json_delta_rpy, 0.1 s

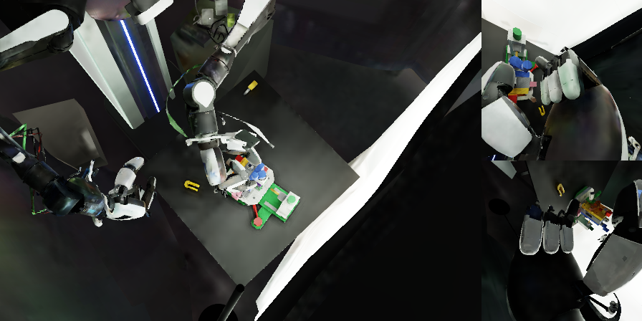R 326 -259 177, 1 99 -14, -55 12 83, 55, tips 35 114 71, 39 35 78, 22 74 5, 36 74 -9, 47 74 -25. L 534 -67 227, 40 41 -82, 59 -80 -11, 36, tips 43 -104 76, 42 -40 78, 28 -73 16, 41 -70 3, 56 -67 -11. Camera 691 -271 1244, -19 19 -96, 70 71 0

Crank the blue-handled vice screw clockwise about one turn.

{"right": {"grip": 0.64}, "left": {"position": {"x": -0.1, "y": 0.5, "z": -1.4}, "grip": 0.33}}
